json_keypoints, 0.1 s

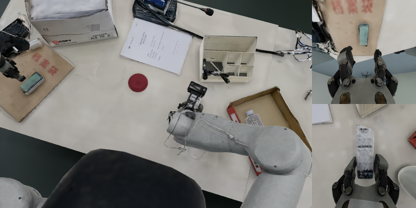R 447 -108 40, 56 -9 -83, -15 -99 1, 52. L 347 601 148, 0 0 -100, -39 -92 0, 60. Camera 191 -23 1012, 22 7 -97, 29 -96 0
{"right": {"points": [380.7, -96.7, 139.3, 452.6, -72.4, 39.6, 442.0, -143.4, 40.6]}, "left": {"points": [346.9, 601.0, 267.7, 331.2, 564.1, 147.8, 362.5, 637.4, 147.6]}}

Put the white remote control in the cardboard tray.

{"right": {"points": [336.5, -98.2, 191.9, 405.9, -90.2, 93.1, 402.6, -121.1, 93.1]}, "left": {"points": [346.8, 601.2, 267.9, 331.2, 564.3, 148.0, 362.5, 637.6, 147.8]}}
